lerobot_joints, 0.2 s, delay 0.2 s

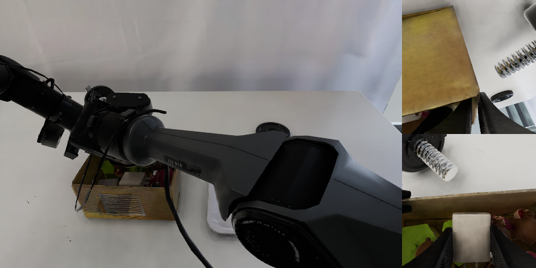R joints 56 143 -126 -34 59 74, 416 115 85, 64 -4 -77, -7 -100 -1, 34. L joints -1 126 -93 -52 67 -55, 458 183 95, 17 -66 -73, 96 -5 27, 6. Camera -8 -16 457, 80 1 -60, 0 -100 -1
{"right_j1.pos": 56.1, "right_j2.pos": 143.0, "right_j3.pos": -125.7, "right_j4.pos": -33.7, "right_j5.pos": 58.8, "right_j6.pos": 73.9, "right_grip.pos": 34, "left_j1.pos": -0.6, "left_j2.pos": 125.8, "left_j3.pos": -92.7, "left_j4.pos": -51.8, "left_j5.pos": 67.3, "left_j6.pos": -55.1, "left_grip.pos": 6}

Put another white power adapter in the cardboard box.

{"right_j1.pos": 56.2, "right_j2.pos": 143.7, "right_j3.pos": -125.1, "right_j4.pos": -34.8, "right_j5.pos": 57.7, "right_j6.pos": 74.5, "right_grip.pos": 49, "left_j1.pos": -0.6, "left_j2.pos": 125.8, "left_j3.pos": -92.7, "left_j4.pos": -51.8, "left_j5.pos": 67.3, "left_j6.pos": -55.1, "left_grip.pos": 1}
